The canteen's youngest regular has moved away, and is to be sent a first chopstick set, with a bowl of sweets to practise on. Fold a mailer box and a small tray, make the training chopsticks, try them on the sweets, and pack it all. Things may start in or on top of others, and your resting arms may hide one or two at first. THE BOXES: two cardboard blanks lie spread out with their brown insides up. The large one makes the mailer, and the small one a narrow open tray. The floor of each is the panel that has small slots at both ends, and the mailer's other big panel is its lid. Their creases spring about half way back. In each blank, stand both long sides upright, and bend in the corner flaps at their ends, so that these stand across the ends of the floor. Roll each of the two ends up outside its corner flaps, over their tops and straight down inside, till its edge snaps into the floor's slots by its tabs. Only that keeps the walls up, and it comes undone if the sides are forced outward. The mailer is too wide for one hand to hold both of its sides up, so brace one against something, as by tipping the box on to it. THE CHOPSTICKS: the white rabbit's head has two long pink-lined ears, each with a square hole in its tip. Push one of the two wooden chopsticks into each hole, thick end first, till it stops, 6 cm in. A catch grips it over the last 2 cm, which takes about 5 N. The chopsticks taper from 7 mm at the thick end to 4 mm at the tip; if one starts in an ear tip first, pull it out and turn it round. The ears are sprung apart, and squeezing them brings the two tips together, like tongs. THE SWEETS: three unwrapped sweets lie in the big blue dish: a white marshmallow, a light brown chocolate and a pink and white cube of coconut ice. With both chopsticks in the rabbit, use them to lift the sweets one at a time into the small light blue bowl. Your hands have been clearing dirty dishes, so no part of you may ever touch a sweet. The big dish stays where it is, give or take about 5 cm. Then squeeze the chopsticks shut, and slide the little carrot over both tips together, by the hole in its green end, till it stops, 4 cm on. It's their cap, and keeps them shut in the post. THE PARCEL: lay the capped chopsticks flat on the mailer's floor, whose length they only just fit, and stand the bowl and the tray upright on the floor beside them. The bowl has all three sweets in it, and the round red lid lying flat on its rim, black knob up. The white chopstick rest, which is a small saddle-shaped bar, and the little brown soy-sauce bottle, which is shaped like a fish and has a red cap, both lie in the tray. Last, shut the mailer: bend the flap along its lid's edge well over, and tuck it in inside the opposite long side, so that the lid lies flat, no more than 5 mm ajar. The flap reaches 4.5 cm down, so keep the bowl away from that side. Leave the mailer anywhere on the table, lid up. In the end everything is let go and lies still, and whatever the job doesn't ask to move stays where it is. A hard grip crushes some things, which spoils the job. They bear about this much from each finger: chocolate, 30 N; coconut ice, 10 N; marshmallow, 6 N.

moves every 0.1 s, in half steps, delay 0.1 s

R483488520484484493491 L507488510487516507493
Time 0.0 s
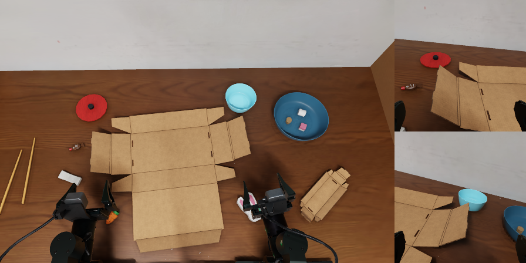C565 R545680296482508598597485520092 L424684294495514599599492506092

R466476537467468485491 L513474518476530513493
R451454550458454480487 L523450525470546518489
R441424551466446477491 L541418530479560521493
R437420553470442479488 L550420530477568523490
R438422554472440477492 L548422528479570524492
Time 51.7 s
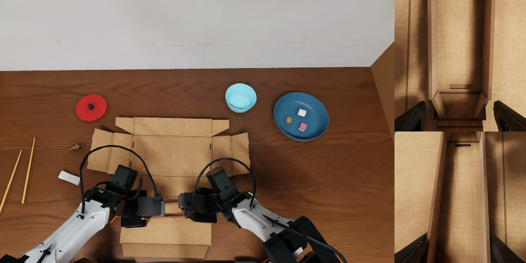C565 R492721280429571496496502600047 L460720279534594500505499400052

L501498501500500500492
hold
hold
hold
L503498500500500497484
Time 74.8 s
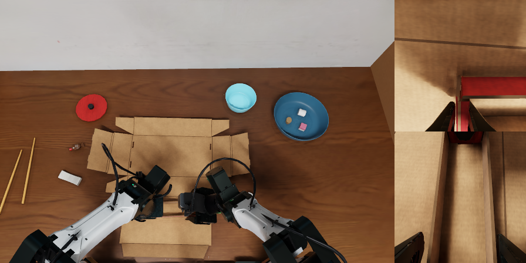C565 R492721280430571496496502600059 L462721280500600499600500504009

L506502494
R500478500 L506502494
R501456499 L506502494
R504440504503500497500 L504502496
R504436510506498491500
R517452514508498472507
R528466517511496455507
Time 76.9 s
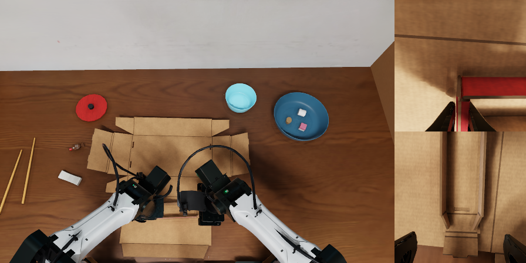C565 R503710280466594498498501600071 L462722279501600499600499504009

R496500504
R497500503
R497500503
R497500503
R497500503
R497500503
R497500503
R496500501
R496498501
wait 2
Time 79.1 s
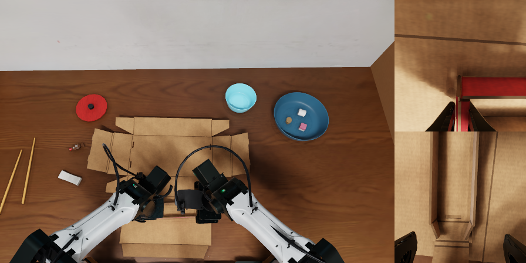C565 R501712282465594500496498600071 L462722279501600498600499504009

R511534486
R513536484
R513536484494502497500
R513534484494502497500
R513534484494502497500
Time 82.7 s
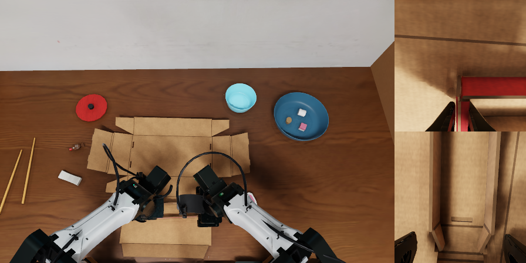C565 R502720280467594498496500600071 L462722279501600498600499504009

hold
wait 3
R499498501500502500484
R499498501500502500484
R499498501500500500492
hold
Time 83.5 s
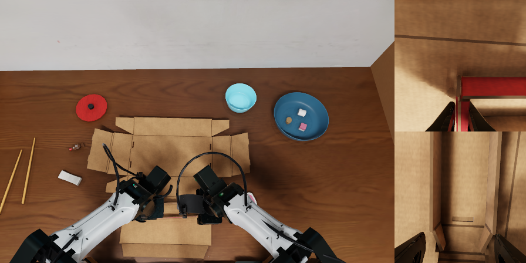C565 R502720280467594498496500600056 L462722279501600498600499504009

hold
hold
R499496501500500500484
R499496501500500500484
R499496501500500500492
R497496500
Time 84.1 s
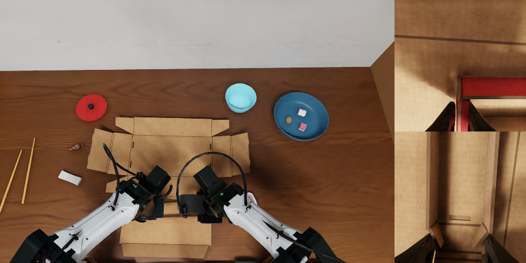C565 R502721280468595499496500600041 L462722279501600498600499504009

R497496500
R496496501
R496496501500500503483
R497496500500500503483
R496496501500500503492
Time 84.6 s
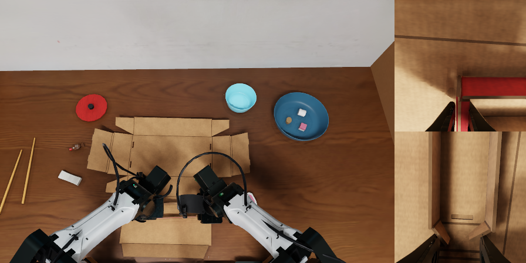C565 R503721280468595498496500600028 L462722279500600499600500504009

R496496501
R496496501
R496496501
R496496501500500503490
R496496501500500503490
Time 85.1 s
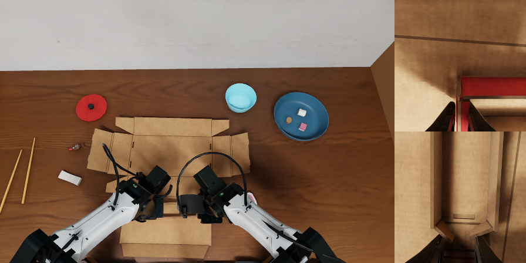C565 R503721280468595498496501600022 L462722279500600499600500504009

R496496501500500503495
R497496503
R497496500
R497496500
R496496501
R496496501
R497496500
R497496500
R497496500
R497496500
R496496501
R496496501
R499496501
R499496501
R497496500
R497496500
R499496501
R499496501
R497496500
R496496501
R497496500
R499496501
R499496501
R499496501
R497496500
R497496500
R499496501
R497496503
R499496501
R490496501
R482496501
R484496501
R486496503
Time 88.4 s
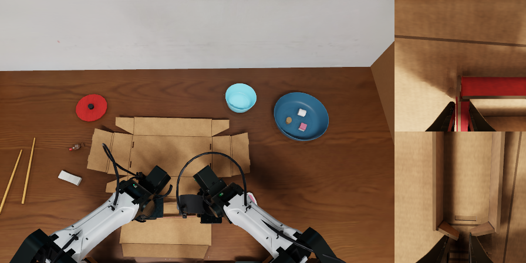C565 R502721279467594498496501600015 L462722279500600499600500504009

R496490504
R501482504
R503466506503498500506
R501454507504498501506
R496440513507498504513
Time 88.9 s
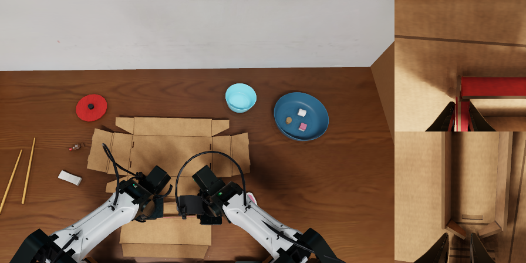C565 R502719278469595495497504600019 L462722279500600499600500504009

R496436513510498504510
R497454514510498504505
R499472513508500503500
R501486510
R501490507
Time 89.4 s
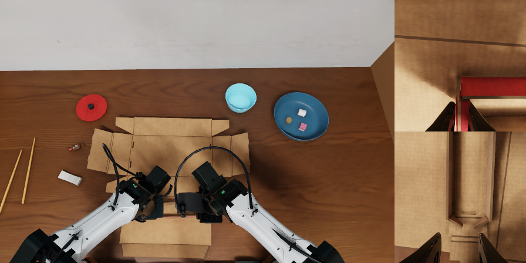C565 R502711279467594496496503600030 L462722279500600499600500504009

R503490508
R503490508
R503490508
R503490508
R503490508
R501490507
R501492507
R500496506
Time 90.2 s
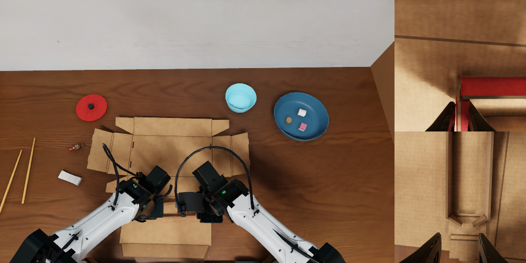C565 R502710279467594497497502600030 L462722279500600499600500504009

R501498504
R503500503
hold
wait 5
R511502503487522504500
R520506503473544507500
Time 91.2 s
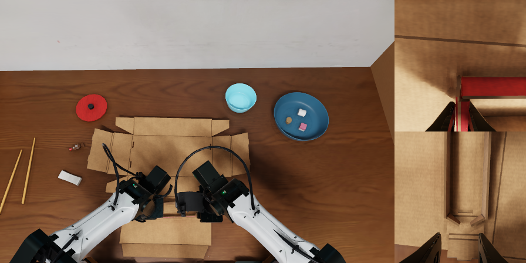C565 R502710280467594498497501600030 L462722279500600499600500504009

R523508497460564511490
R520512489453572516490
R521516482448576516495
R523520477443576517500
R520518477443578517493
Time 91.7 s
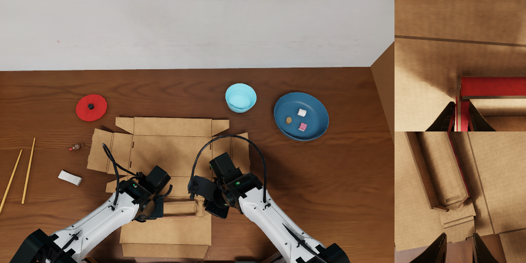C565 R508710283459591496535520591021 L462722279500600499600500504009

R520518477442578519493
R517518477443578520500
R517518480443578520500
R514516480443578520495
R514514483445578521495
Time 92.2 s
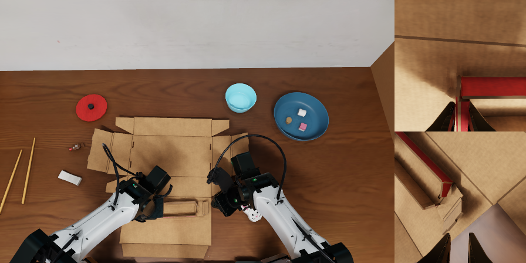C565 R514712283447585494570547554013 L462722279500600499600500504009

R510518482448574519500
R504518482451568519500
R497524480462546516500
R493530482472528511500
R487540479480514509500
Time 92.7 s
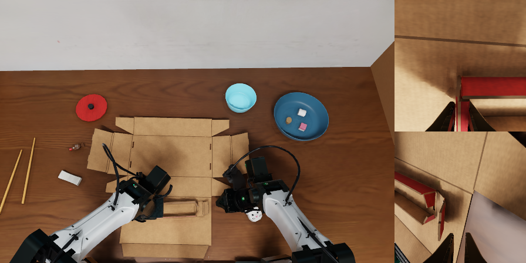C565 R517715284438579499578561512009 L462722279500600499600500504009

R484550476482508504500
R489542469480506503500
R491528469480504503500
R493520470484502501500
R493518473486500503500
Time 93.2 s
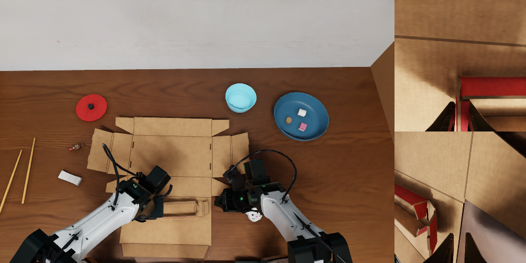C565 R516719285437578501578563506009 L462722279500600499600500504009

R493518473486500503500
R493518473487500504500
R493518473489500503500
R493518473487500501500
R493516473486500503500
R494516475487500501500
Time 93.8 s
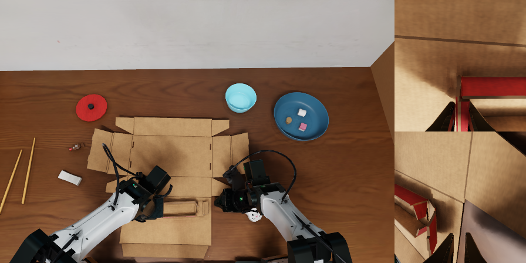C565 R516719285437578501577563506009 L462722279500600499600500504009

R494516475487500501500
R494516475487500501500
R494516475489500503500
R494516475489500503500
R494516475487500501500
R494516475487500501500
R494516475489500503500
R494516475489500503500
R494516475489500503500
R494516475489500503500
R494516475489500503500
R493512479489498503500
R496508487492498503500
R497504494
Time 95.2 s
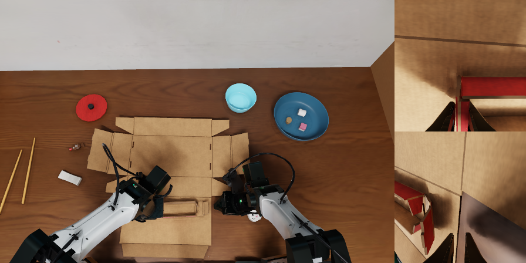C565 R515721282436577498577564503009 L462722279500600499600500504009

R499502496
hold
hold
R490500496499500504505
R480498497499500510505
R473496496499500516500
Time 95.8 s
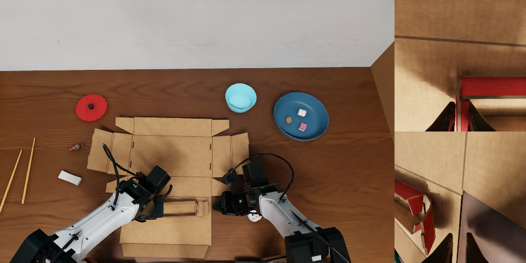C565 R514721282435576497576565504012 L462722279500600499600500504009

R470496493496500518500
R470494490493500518507
R470494490493500518507
R473492490493500516500
R473492490493500513500
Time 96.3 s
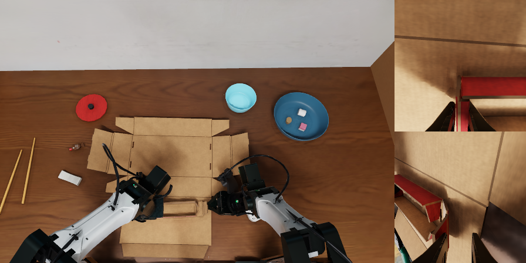C565 R509720282428569497569573504019 L462722279500600499600500504009

R475490492493500513500
R475490492493502513500
R477492492494502511500
R477492492494500509500
R477492492494500506500
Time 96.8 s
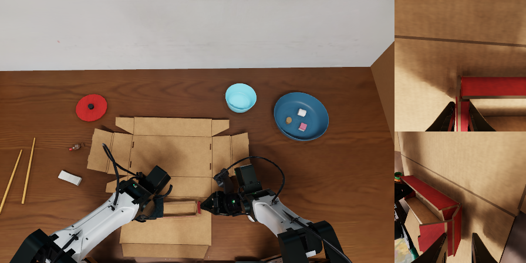C565 R505719282423564497564577504019 L462722279500600499600500504009

R479494493496500504500
R482494493
R483496494
R483496494
R484496496
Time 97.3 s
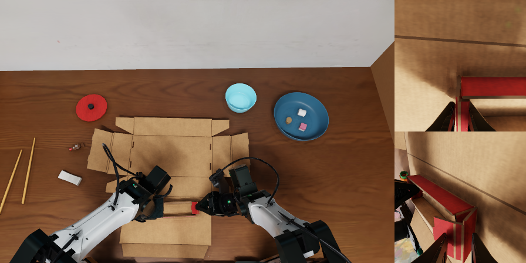C565 R501718281421562496562579503019 L462722279500600499600500504009

R489496497
R493496499
R496496499
R497496500
R497496500
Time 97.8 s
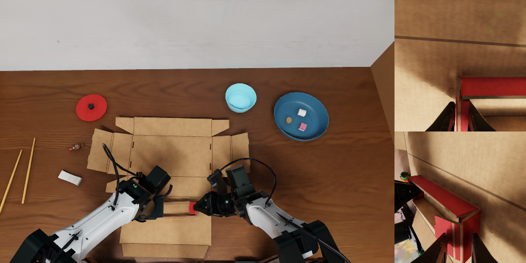C565 R499718281422562496562578501020 L462722279500600499600500504009

R497496500
R497496500
R497496500
R497496500
R497496500
R499496499
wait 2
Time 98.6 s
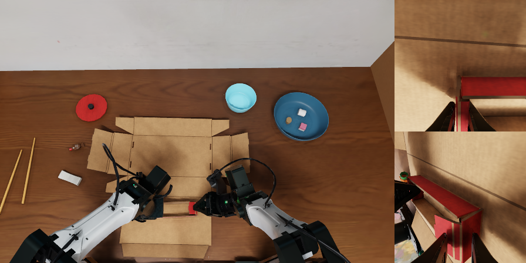C565 R499718281422562496562578501020 L462722279500600499600500504009

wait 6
R500500500
R501500501500500497500
hold
R504500501
R504502501500500494500 L501500499500500500519
